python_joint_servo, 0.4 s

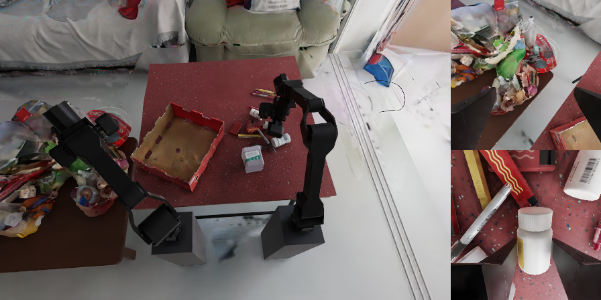R joints 3 121 90 -55 -7 -69, 408 -191 29, 5 13 -99, 95 -31 0, 32. L joints 43 69 68 -43 1 0, 254 459 248, 53 46 -71, 67 -74 2, 86. Camera -174 43 879, 49 -2 -87, -6 -100 -1
right.servo_j([0.044, 2.118, 1.563, -0.964, -0.123, -1.209])
right.gripper.move(0.032)
left.servo_j([0.748, 1.208, 1.178, -0.758, 0.019, -0.004])
left.gripper.move(0.086)

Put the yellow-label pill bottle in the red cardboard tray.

right.servo_j([0.045, 2.084, 1.622, -1.055, -0.123, -1.207])
right.gripper.move(0.000)
